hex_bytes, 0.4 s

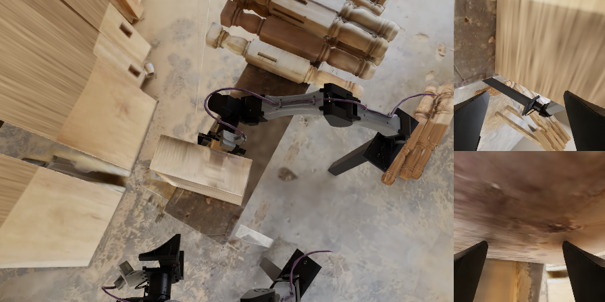R -48 1141 211, -36 19 -91, -88 -38 27, 87. L -136 1032 -52, -2 54 84, -2 -84 54, 87. Camera 1239, 0 98 21, 100 0 0

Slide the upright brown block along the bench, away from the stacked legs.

81F80D8447F47FA801000800800800800800800000
